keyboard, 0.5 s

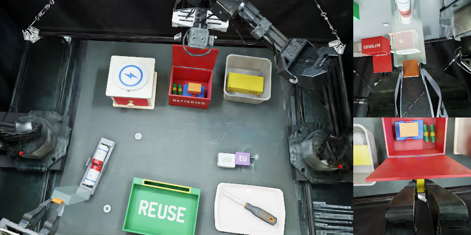R 68 710 461, -2 99 -15, -99 0 12, 10. L -298 725 -5, 28 55 79, -94 -2 35, 23. Camera 923, 1 95 30, 100 -1 0

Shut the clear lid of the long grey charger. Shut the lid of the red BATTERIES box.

R> a3 s31 i14 l1 x10 L> d14 r4 w42 k13 j5 x7
